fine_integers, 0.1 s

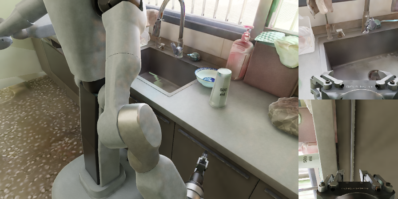R 167 -488 -72, 92 37 -15, -16 0 -99, 35. L 311 330 138, 79 -24 -56, -30 -95 -2, 102. Camera -354 -729 596, 54 60 -59, 75 -67 0
16709,-48786,-7174,-14524,10515,-8241,3461,31080,32977,13778,26371,-4218,14079,10180

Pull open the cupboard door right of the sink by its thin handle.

17006,-48355,-7290,-14600,10513,-8134,1987,31080,32978,13778,26371,-4218,14079,10180
